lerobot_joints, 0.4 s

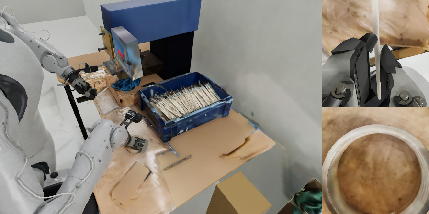R joints -68 -42 45 -117 -49 15 55, 384 -132 24, 47 33 -82, 57 -82 0, 120. L joints 109 -7 -73 -135 14 -1 -7, 280 141 135, 45 -71 -54, -60 -69 40, 2. Camera 212 -709 751, 35 67 -66, 88 -47 0
{"right_j1.pos": -68.0, "right_j2.pos": -41.7, "right_j3.pos": 45.0, "right_j4.pos": -116.8, "right_j5.pos": -48.5, "right_j6.pos": 15.2, "right_j7.pos": 54.7, "right_grip.pos": 99, "left_j1.pos": 109.3, "left_j2.pos": -7.4, "left_j3.pos": -72.8, "left_j4.pos": -134.9, "left_j5.pos": 14.0, "left_j6.pos": -0.9, "left_j7.pos": -7.0, "left_grip.pos": 2}

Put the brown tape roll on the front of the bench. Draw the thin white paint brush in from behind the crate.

{"right_j1.pos": -68.2, "right_j2.pos": -41.8, "right_j3.pos": 45.0, "right_j4.pos": -116.8, "right_j5.pos": -48.4, "right_j6.pos": 15.2, "right_j7.pos": 54.6, "right_grip.pos": 100, "left_j1.pos": 105.1, "left_j2.pos": -14.3, "left_j3.pos": -70.3, "left_j4.pos": -135.8, "left_j5.pos": 15.1, "left_j6.pos": 1.4, "left_j7.pos": -13.4, "left_grip.pos": 0}
